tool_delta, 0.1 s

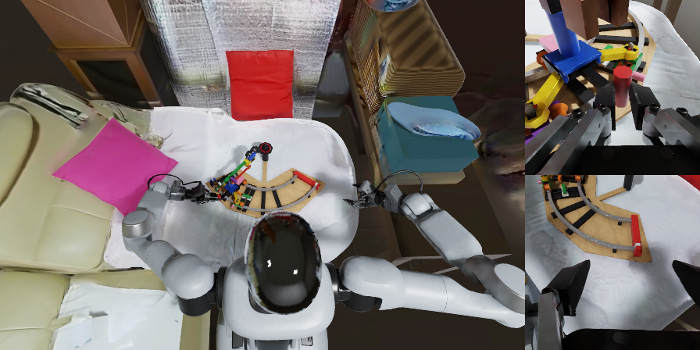R 372 1092 497, -56 67 49, 61 -8 79, 83. L -226 1279 553, 90 43 6, 8 -3 -100, 16. Camera 1396, 0 88 47, 100 1 0

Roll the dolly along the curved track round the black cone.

R500500500500500500501 L500500500500500500498
